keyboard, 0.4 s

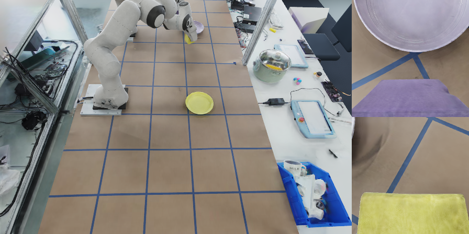R 135 921 1321, 23 97 11, 48 -1 -88, 52. L 41 902 1645, 2 100 -1, -44 0 -90, 50. Camera 1010, 3 85 53, 100 -3 0

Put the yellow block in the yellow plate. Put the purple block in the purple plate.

R> d5 s48 e2 x2 L> d36 s21 q8 x2
